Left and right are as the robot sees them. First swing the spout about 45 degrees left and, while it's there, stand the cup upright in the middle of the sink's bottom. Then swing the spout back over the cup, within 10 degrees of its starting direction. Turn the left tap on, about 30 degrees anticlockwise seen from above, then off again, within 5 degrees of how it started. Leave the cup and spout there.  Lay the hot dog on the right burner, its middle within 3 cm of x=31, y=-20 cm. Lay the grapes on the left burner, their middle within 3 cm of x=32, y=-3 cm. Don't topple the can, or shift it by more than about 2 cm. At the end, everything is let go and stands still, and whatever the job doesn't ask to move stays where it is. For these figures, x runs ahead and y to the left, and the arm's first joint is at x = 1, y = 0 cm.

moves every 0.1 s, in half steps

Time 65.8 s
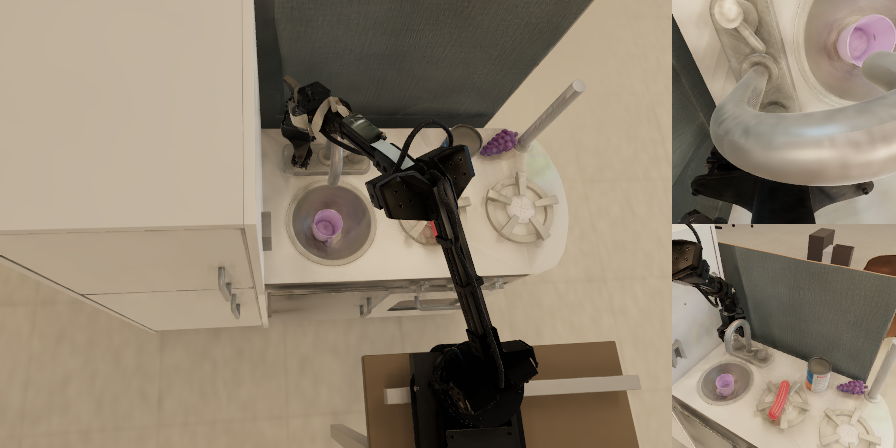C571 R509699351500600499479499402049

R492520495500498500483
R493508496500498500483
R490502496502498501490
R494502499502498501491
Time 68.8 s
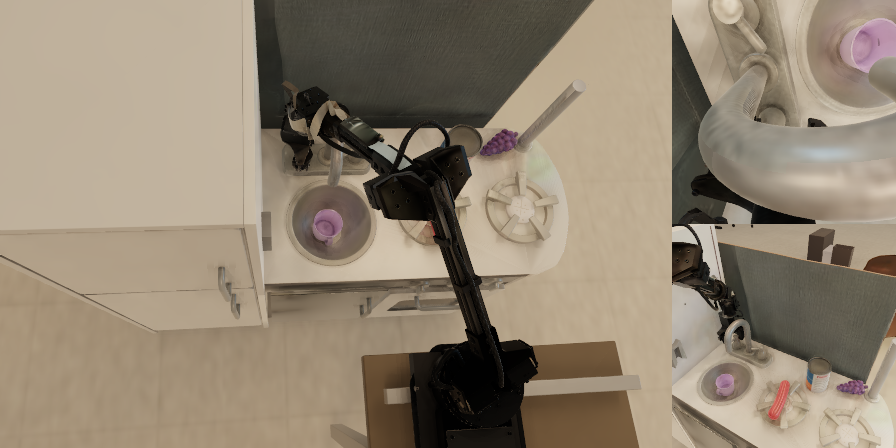C571 R509700351500600499483499401042

R495502497
R496502495
R496502495
R495500497
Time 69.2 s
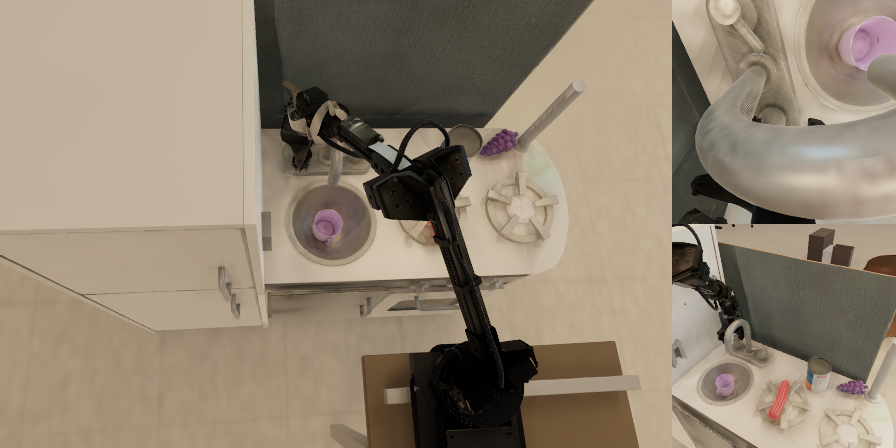C571 R509700351500600499482499402042

R495500497
R497500498
hold
hold
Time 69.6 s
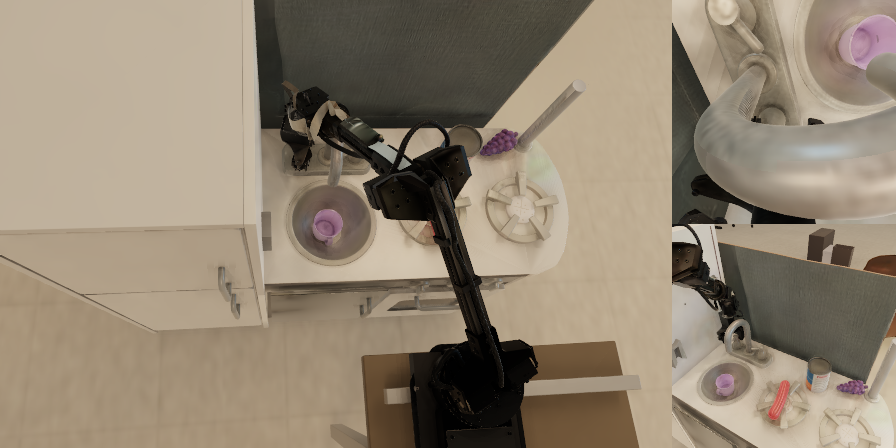C571 R509700351500600499481499402042

R498500499500500500514
R498500499500498500510
R499484497500500500507
R506470494
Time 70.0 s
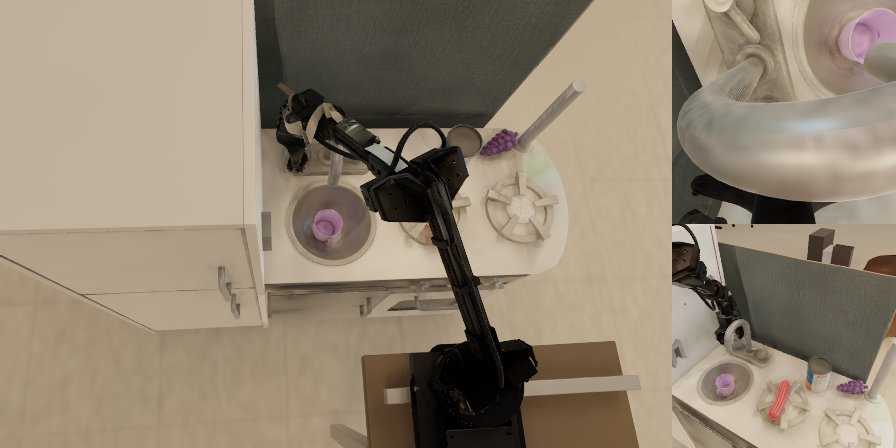C571 R507700350499600501482501402049

R510444499497508501500
R510416504497510501500
R507384507500512500500
R508370510500514500500
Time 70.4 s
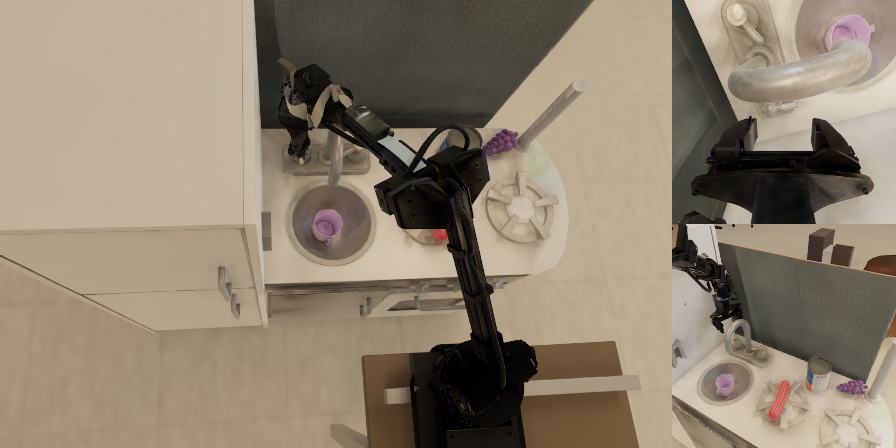C571 R508683350501600499477500403049

R524388503501518503500
R541414495502522504500
R568446481499530502500
R593472476497540501500
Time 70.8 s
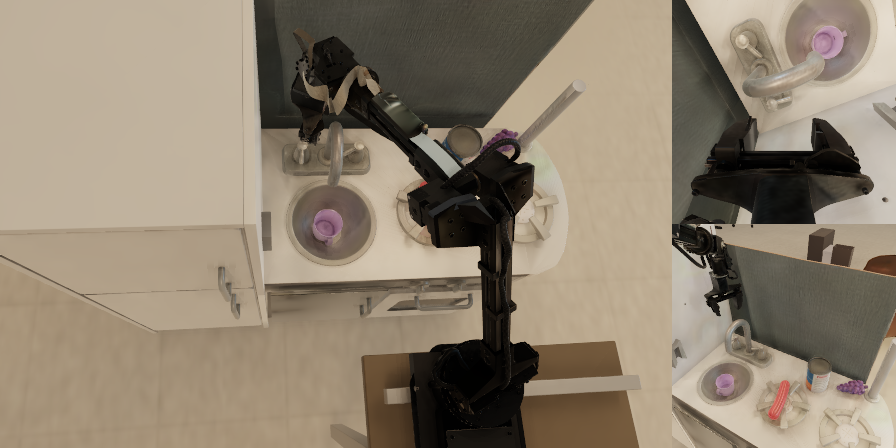C571 R514668347500600501464501407049

R613496469498548499500
R624512464497552501500
R621528460497552501500
R618538463497552501500
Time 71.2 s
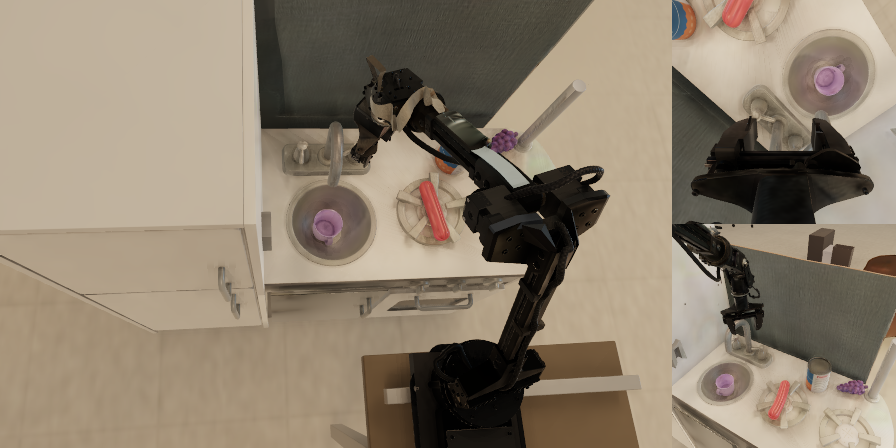C571 R536672340501600501435501424049

R607554461497552501500
R600566461497552501500
R595570461494550501500
R593568461496550502500
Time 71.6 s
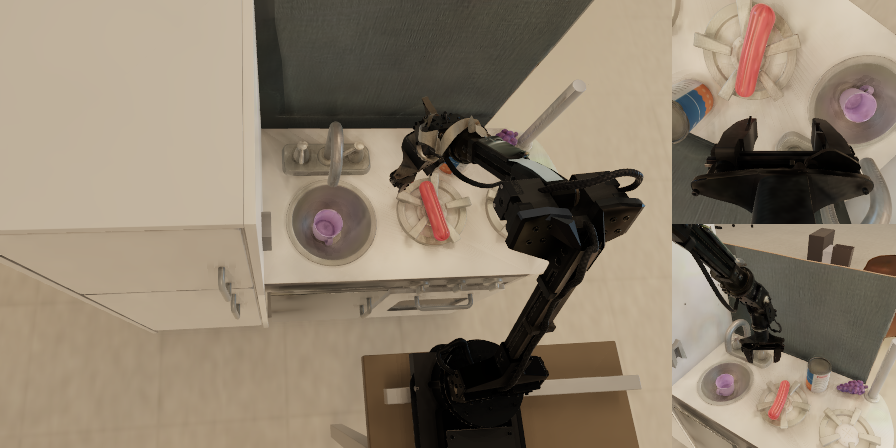C571 R553683334501600503415502448049

R587564462496546502500
R580560463494542501500
R558542475494532501500
R539528479494522501500
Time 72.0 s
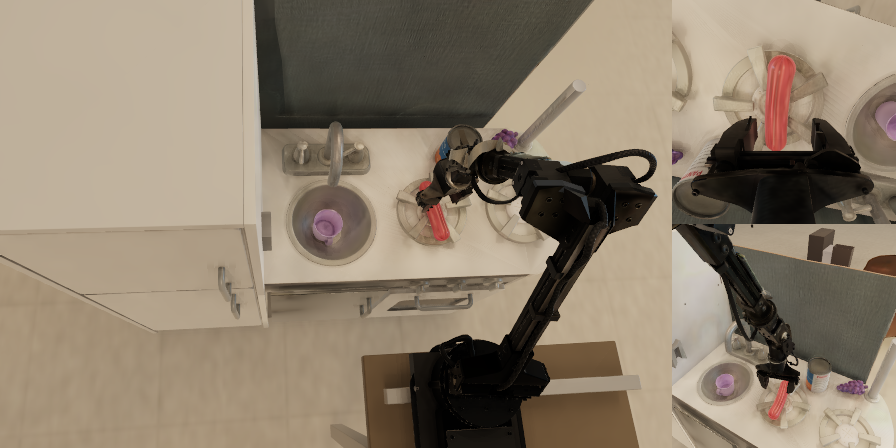C571 R566693329501600502405501468049

R522514488497512501500
R513506491496508502500
R509504494496506502500
R508502495497506501500
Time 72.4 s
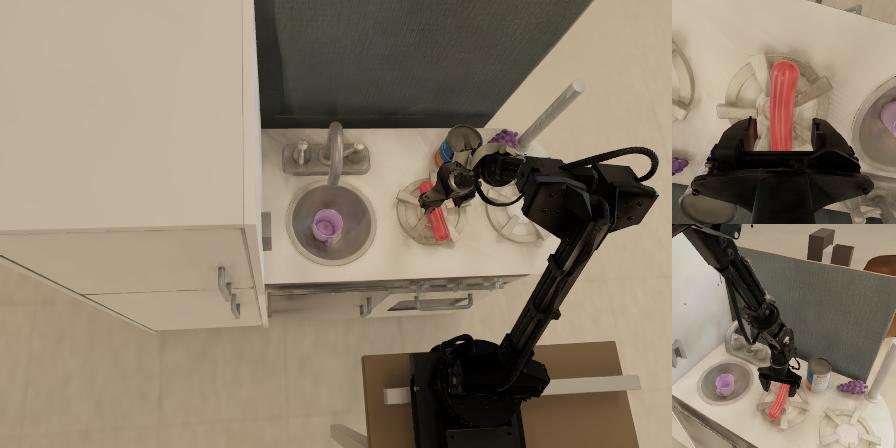C571 R567694328501600502404501471049

R507502493497506501500
R509502494
R506502494
R505502496
